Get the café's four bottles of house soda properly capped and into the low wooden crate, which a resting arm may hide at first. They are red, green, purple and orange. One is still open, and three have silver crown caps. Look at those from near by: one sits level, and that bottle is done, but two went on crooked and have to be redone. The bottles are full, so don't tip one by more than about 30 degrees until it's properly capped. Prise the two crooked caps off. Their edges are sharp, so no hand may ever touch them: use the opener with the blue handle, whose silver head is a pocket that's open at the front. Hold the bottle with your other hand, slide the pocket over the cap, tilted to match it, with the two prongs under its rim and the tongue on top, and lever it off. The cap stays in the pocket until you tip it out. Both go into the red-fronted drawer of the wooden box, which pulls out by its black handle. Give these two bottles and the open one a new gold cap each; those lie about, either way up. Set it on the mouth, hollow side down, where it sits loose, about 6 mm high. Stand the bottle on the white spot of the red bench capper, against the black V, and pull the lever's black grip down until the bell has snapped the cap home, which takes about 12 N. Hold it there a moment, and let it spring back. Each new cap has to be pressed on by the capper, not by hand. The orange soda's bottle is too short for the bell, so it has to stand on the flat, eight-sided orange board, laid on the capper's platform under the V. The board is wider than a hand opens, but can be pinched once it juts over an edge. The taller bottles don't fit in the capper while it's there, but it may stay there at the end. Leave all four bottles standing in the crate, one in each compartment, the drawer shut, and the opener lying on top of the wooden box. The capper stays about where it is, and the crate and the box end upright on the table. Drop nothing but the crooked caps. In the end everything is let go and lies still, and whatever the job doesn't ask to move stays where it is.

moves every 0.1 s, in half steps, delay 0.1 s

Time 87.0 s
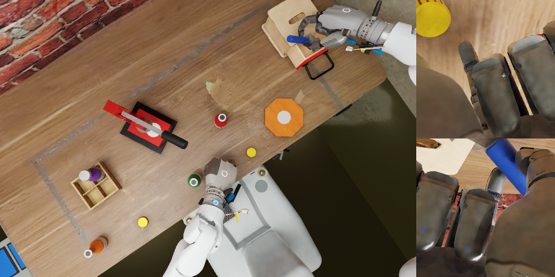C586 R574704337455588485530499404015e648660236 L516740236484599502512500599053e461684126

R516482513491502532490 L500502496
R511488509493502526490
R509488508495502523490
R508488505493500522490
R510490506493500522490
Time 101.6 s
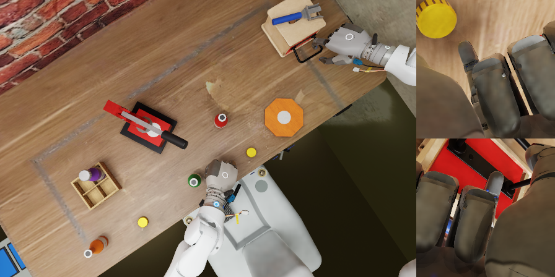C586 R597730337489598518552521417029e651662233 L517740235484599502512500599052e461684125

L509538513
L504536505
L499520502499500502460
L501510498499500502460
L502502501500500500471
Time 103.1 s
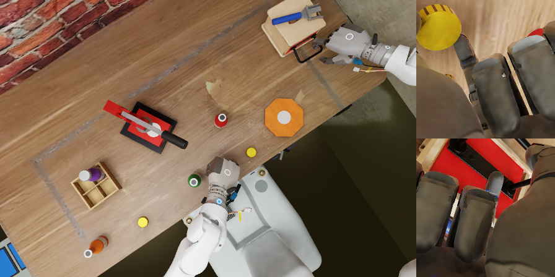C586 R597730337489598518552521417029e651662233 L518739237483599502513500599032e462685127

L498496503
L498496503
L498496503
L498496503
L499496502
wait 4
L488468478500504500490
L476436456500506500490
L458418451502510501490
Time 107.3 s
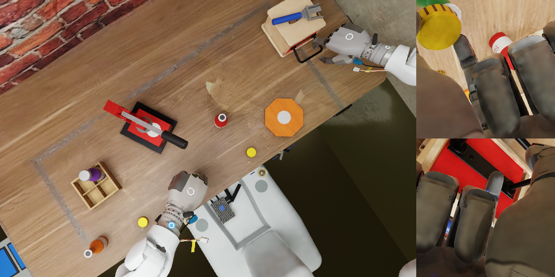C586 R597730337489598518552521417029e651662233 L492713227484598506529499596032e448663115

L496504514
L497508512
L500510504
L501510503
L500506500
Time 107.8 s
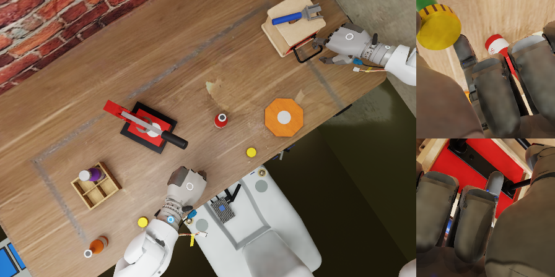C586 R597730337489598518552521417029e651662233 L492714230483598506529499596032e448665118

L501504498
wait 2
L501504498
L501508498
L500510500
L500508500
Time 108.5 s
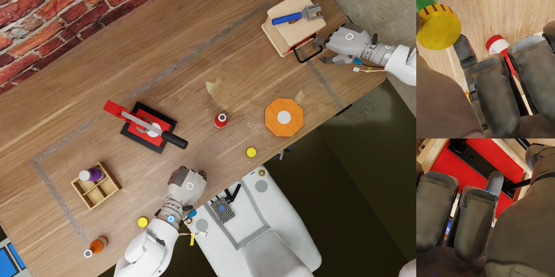C586 R597730337489598518552521417029e651662233 L492715230483598506529499596032e448665118

L502506501
L503508499
L501508498
L501504498
hold
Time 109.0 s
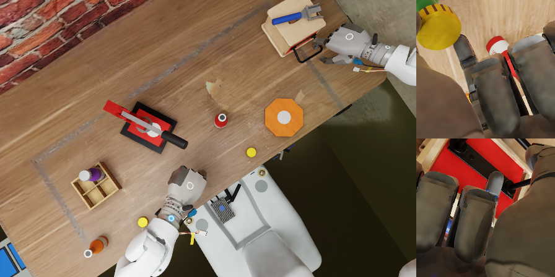C586 R597730337489598518552521417029e651662232 L492716230483598506529499596032e448666118

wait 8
R490480479501500503500 L501502498499500502520
R481462459 L501502498499500502520
R480456442500498504500 L501502498500502500518
R492482457 L501496503
R485486460497500501500 L498494503
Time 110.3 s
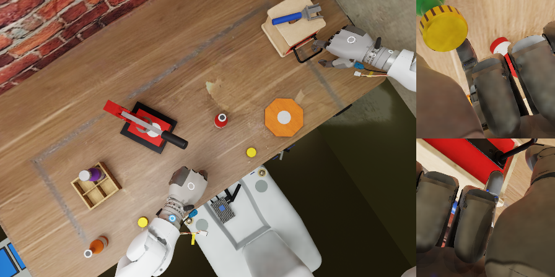C586 R593722331486597519551524418029e658661225 L492718229483598506530500595046e449666118

R472476456498500503500 L498494503
R458464444497498508500 L500494504
R476482460 L498492506
R474480462498500506507 L497478505
R468472458498502506507 L498462503501498498500
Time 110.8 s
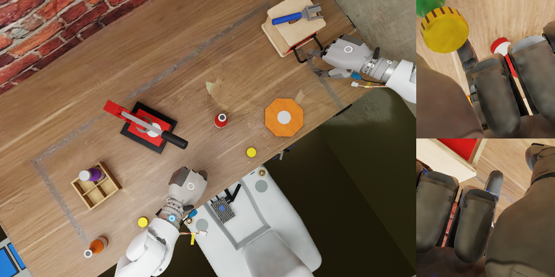C586 R586715321482597517551524417029e663662218 L492718229484599505530500595046e448666118

R457466449497500508500 L496450507
R472480463498500506500 L496460509506498499500
R472480465497500508500 L493464507504494491507
R465472458496502509500 L492464502500492481507
R453464451498502511500 L483462504499490480500
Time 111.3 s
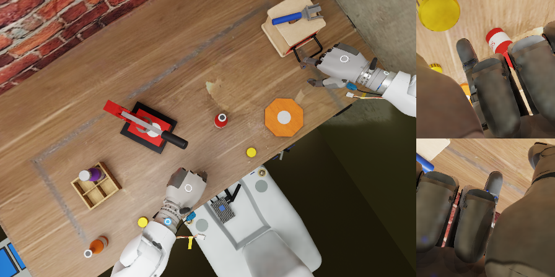C586 R577708312477596516549525416032e665665211 L492710228490599504527499596050e447663117

R470476466500502507500 L483474504500492488500
R471478464498504511506 L483480504501492487506
R464472460496506514506 L487484499500490481506
R453466451495504516500 L479484499499488480500
R471478467496504509500 L486488500499492487500
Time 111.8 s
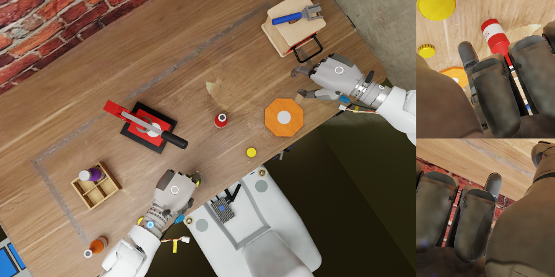C586 R568701302468594515543528415037e666669203 L490706227505600502520497598057e447660113

R470478469497506512500 L481496500500492486506
R460472462496508517500 L482500495500492481506e508508484
R450466451495508518500 L473506494499490480500e510512480
R466478464496506514500 L482500498500492486500
R465478466495506516500 L481500500500490486500
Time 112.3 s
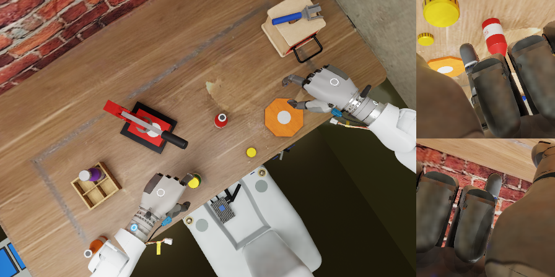C586 R558693293458589514535531411037e665674196 L487707225520598500513497599062e448661110

R457474463493510519500 L482502498500490481500
R448466452493512522500 L477510495498490477500
R467480467496506514500 L482506498500492486500e509516494
R466482468495506516505 L484504499500492486500e512520493
R457476467494512520505 L488500500499490480500
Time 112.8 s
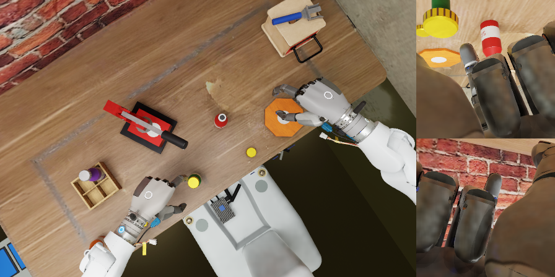C586 R549687285447583514523531408038e662680190 L484709224535594500506498600062e450662107

R445468455492512523500 L481506500498488477500
R443466456492512523500 L482506498500488478500
R442466458492512523500 L482506498498488477500
R437466454492512523500 L485508497498490477500
R459478471495506516500 L487504501499494487500
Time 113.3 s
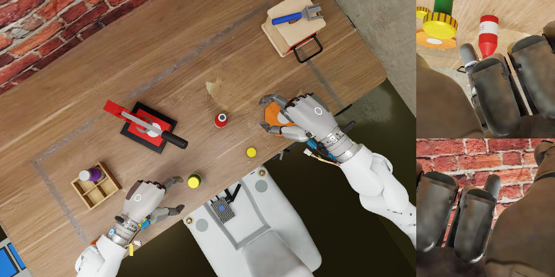C586 R538680276434573517507527404041e655687184 L481711222553585502497500600062e451665105

R456478472493506515500 L493502503
R449474472491512518500 L497492505
R432466458490510522500 L498492506
R451474469493506515500 L498492506e506508499
R449476472491506513500 L497492505
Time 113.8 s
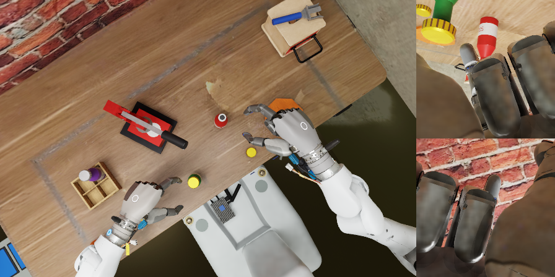C586 R526676269426565518495521402041e645694184 L480713222556583501496501600062e452666106

R440474471489510517500 L496490507
R427468462489510521500 L494490506
R446474473493504515500 L496492507
R445478474491504513500 L496492507
R440480475490510515500 L496492507
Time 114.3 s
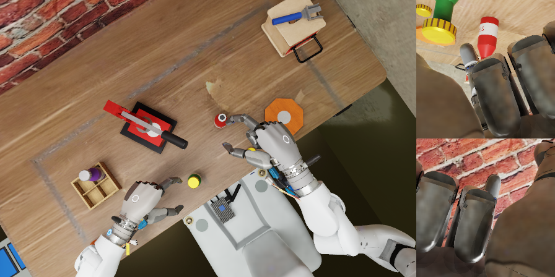C586 R515671263420558519485511402041e628701185 L480713222556583501496501600062e452667106

R427476465489510517500 L496492507
R445480474491506513500 L496492507
R454480480492504512500e431504460 L497492505
R462486485494506510500e435500449 L498494503
R463490481492504509500 L499496502
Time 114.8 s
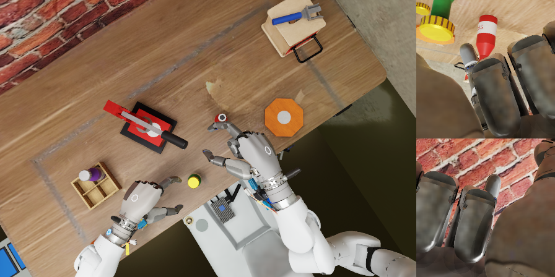C586 R503667258416550521477502403041e610704181 L480712222556583502495501600062e452667106

R470494483494504506500
R476492489497504505500
R478492490497502505500e468492461
R481494493495502504500e470490457
R485500493495502504500
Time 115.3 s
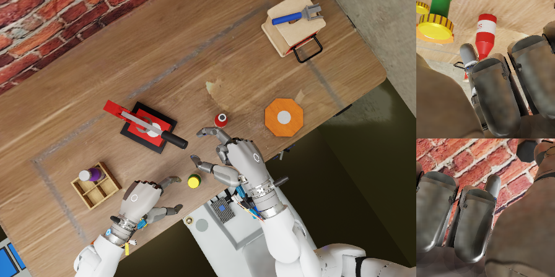C586 R496665255414547522474497404041e600703173 L480712223556583502495500600062e452667106

R485500493
R484500492496502502500
R487498494e485494483
R493496496
R497498498
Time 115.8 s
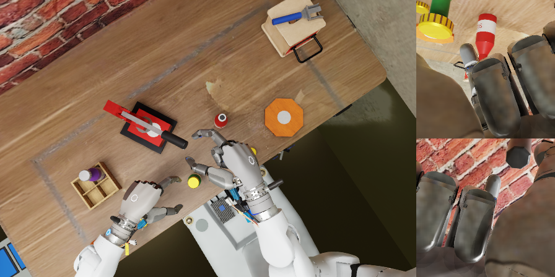C586 R494664254414546522472494404041e596702168 L480712223556583502495500600062e453668106

hold
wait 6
L501528510
L501556520
L503548514
L500548514
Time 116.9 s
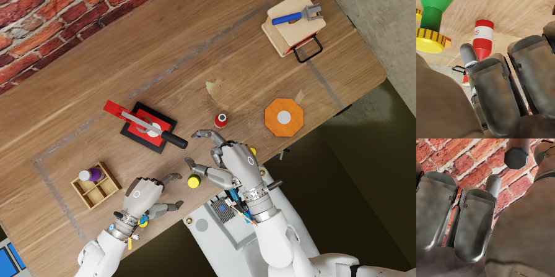C586 R494665254414546522472493404041e595702168 L480718225555583502495500600062e454671109

L499560521
L503550514
L510546514
L515556521
L534552514
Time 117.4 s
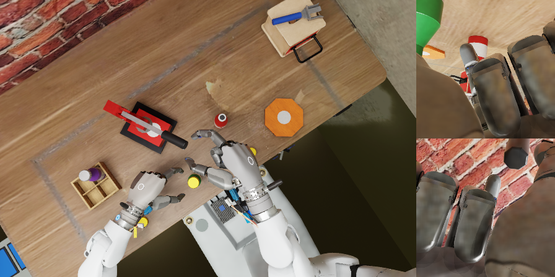C586 R494664254414546522472493404041e595702168 L481729229555583503495500600062e456677114

L541532507
L546516503501500498495
L548512500501500498495
L537508498
L520502499498502499491
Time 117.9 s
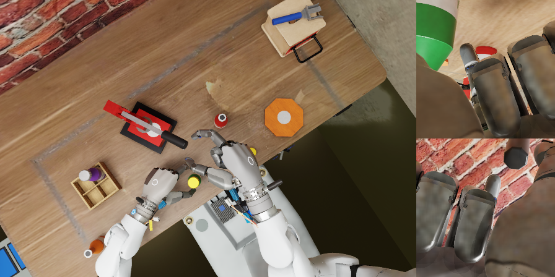C586 R494664254414546522472493404041e595702168 L489735231556583503494500600060e460682115

L507500500500500500495
L503502499500500500491
L504502498500500500495
L501504498498500499491
L501504498498500499491
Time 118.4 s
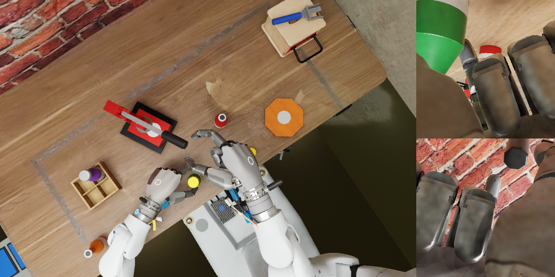C586 R494664254414546522472493404041e595702168 L491735231556583503495500600045e460682115

L501504498500500500491
L501504498499502502491
L501504498499502502495
L501504498500500500495
L501498498500500500495
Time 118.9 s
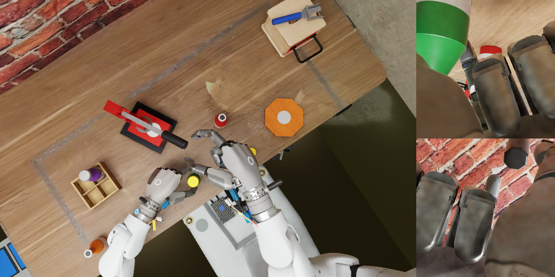C586 R494664254414546522472493404041e595702168 L491735231556583503495500600041e460682115

L501490498498500499505
L501472498
L502458501
L502470501
L502488501
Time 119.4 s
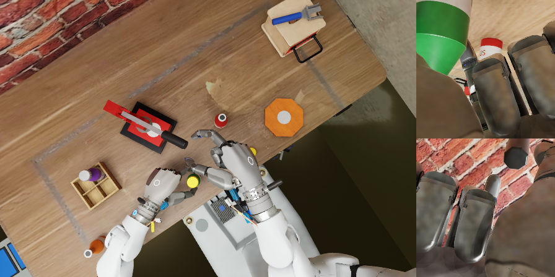C586 R494664254414546522472493404041e595702168 L491730231556583503495500600041e459681113

hold
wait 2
L501498503500498500490
L498498506500494500490
L494494513500486500490
L490492520502482501490
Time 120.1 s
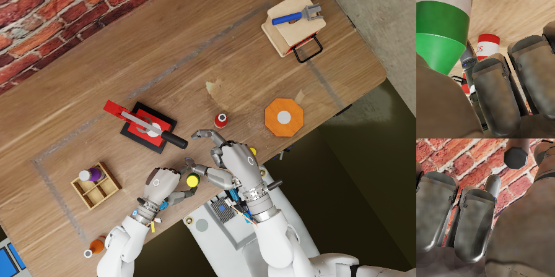C586 R494664254414546522472493404041e595702168 L490729232556583504491501600041e460681112

L489486528502474501490
L486484534500468500490
L487482535501464498490
L488480537503464499490
L490480538503464499490
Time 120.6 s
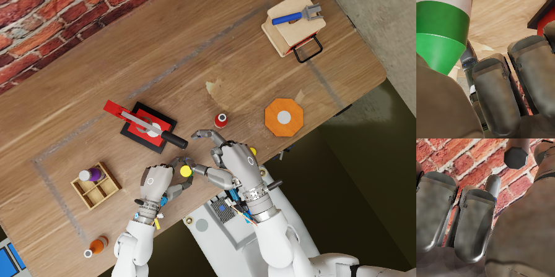C586 R494664254414546522472493404041e595702168 L486727240552583519465501594041e463683106

L488478540501462498490
L490480538501462498490
L490478538503464499490
L494482539501464498490
L494482539501464498490
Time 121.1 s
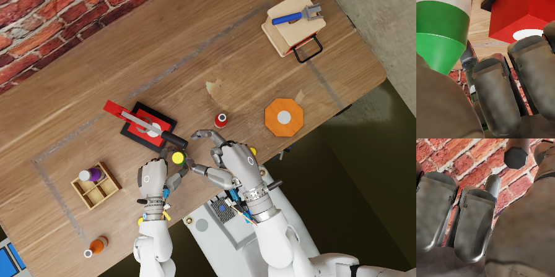C586 R493664254414546522472493404041e595702168 L480723250542583536435500576041e471690107

L496480543501464498490
L495480544501464498490
L492482545501468498490
L492484542501472498490
L490490534500478500490
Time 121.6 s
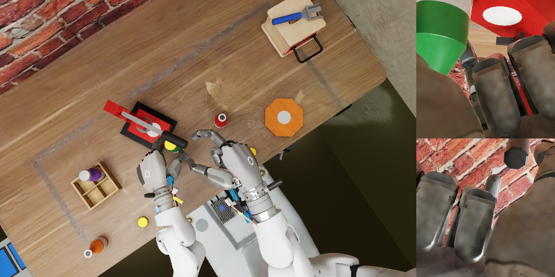C586 R493664254414546522472493404041e595702168 L475719259528583548414500551041e480698119

L489498524500490500490
L486504517
L480502513502498501490
L480498513
L482498512502496501490
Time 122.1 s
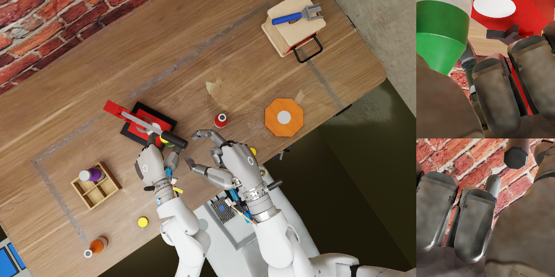C586 R493664254414546522472493404041e595702168 L472719264525583550410501544041e482699126

L484498511
L484498511
L485498509
L488498507
L495498504
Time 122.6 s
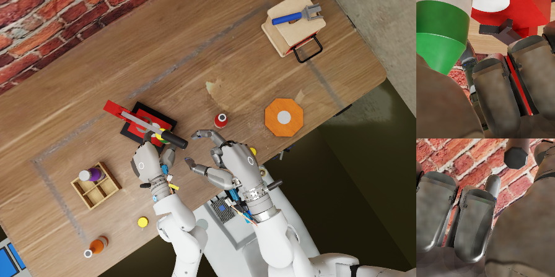C586 R493664254414546522472493404042e595702168 L469719266525583551410500543041e482699128

L498498503
hold
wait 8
R491502506 L490500508499500502490
R482502512 L479498515498498503490
R479504518 L472498518
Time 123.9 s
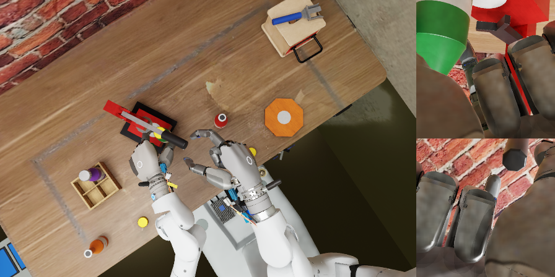C586 R492665254414546522472493404042e595701168 L468719267523583551410499543041e481699129

R481502519 L470500517
R488502511 L480502509
R490502508 L477498506
R488506507 L480500509
R488508507 L477498509
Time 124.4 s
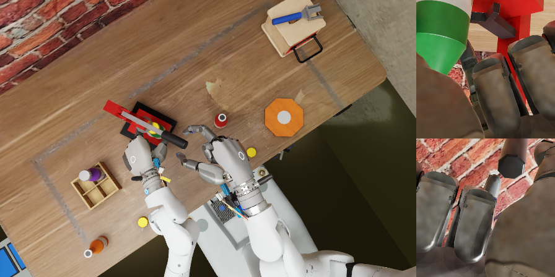C586 R488666257414546522472494404042e591701170 L463719270523584550409499543041e479698132

R494504506e500504514 L484498506
R492504505e501504517 L488500504
R488504504 L488500504
R486508503 L486500503
R491506503 L488500504
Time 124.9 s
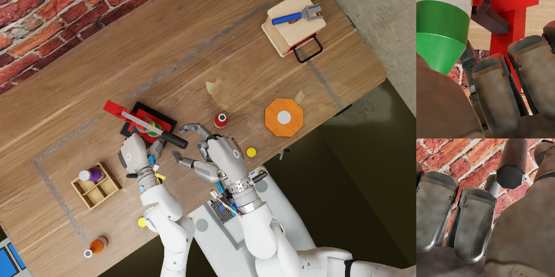C586 R486667258414546522472493404042e590701172 L460719272523584550409499542041e478697134

R497504505 L492502502
L494504501
L496504500
Re503502509 L497504498
Re503502509 L497504498
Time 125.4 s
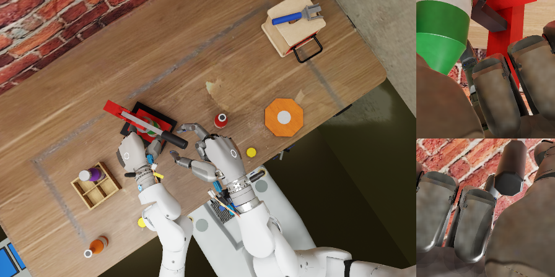C586 R485668258414546522472493404042e590701172 L459719273522583550409499542041e478697134

L497504498
L498504499
L499504497
L499504497
L499504497
L499504497
L499504497
L499504497
L498504499
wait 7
R500500500500500500491
R500500500500500500491
R500500500500500500482
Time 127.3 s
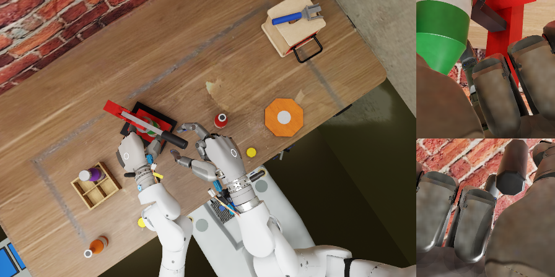C586 R485668258414546522472493404037e590701173 L459719273522583551409499542041e478697134

R500500500500500500482
R500500500500500500484
R498500499500500500487
R498500499500500500491
R498500499500500500491
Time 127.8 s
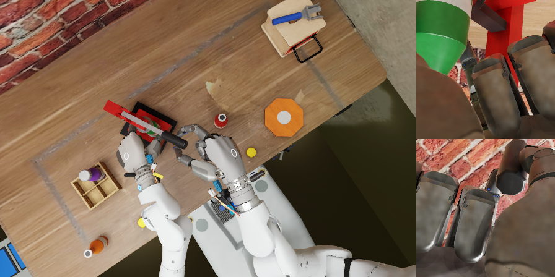C586 R485668258414546522472493404021e591701172 L458719273522583551409499542041e478697134

R504518498507500512492
R508536495512500522490
R510556492512498526490
R510566492512498526490
R506566494512498522490
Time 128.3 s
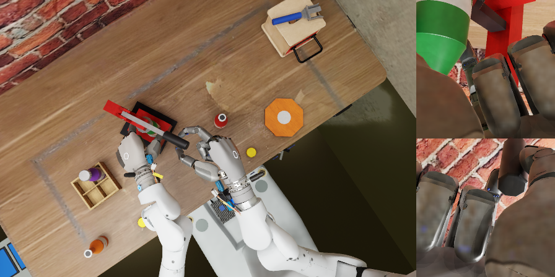C586 R486671258407528526473498404021e600702166 L458719273522583551409499542041e478697134

R505564496510500518490
R502558497508500517490
R499556497507498514490e514506526
R498552499505498510490
R497550501505498508490
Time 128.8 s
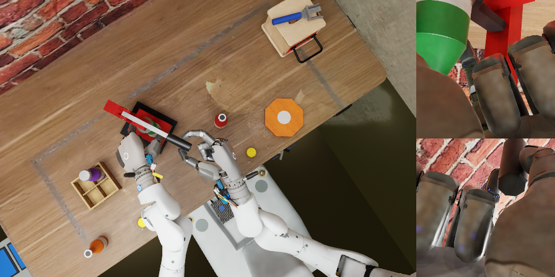C586 R486680257404507527473502404021e607703168 L458719272522583551409499542041e478697134

R498540499
R498544499
R498546499498500496490
R498550499
R498552499498500496490
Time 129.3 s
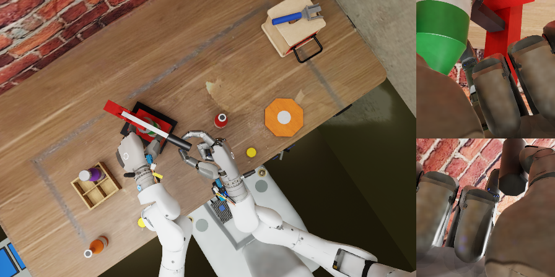C586 R486683257404500527473504404021e606703172 L458719272522583551409499542041e478697134

R498554499
R498556499498500496490
R498544499
R500538500496498495490
R501530498496498495490e501498487
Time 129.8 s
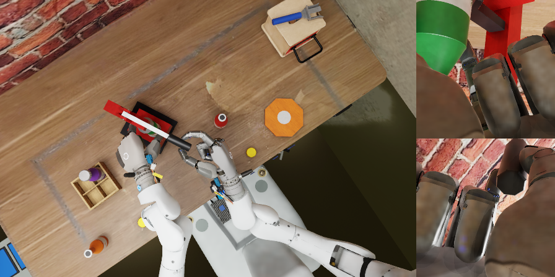C586 R486688258404498528472504404021e605704173 L458719272522583551409499542041e478697134

R502526497e501498487
R502524497
R502524497
R502524497
R502524497
R502524497
R502524497
R502524497
R502524497
R502524497
R502524497
R502524497
R502524497
R502524497
R502524497
R502502497495500492490
R504478498493500486490
